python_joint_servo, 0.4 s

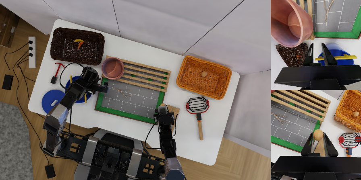R joints 21 105 -49 -11 -3 -7, 388 -200 144, 69 19 -70, 38 -91 13, 31. L joints -14 128 -103 46 -9 74, 428 184 136, 28 -23 -93, -96 -1 -28, 29. Camera 395 -37 1415, 3 1 -100, 27 -96 0
right.servo_j([0.370, 1.832, -0.853, -0.187, -0.053, -0.122])
right.gripper.move(0.031)
left.servo_j([-0.249, 2.232, -1.795, 0.811, -0.159, 1.289])
left.gripper.move(0.029)

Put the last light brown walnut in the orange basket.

right.servo_j([0.037, 1.892, -1.049, -0.049, 0.064, -0.142])
right.gripper.move(0.000)
left.servo_j([-0.519, 2.438, -2.073, 1.003, 0.015, 1.374])
left.gripper.move(0.030)
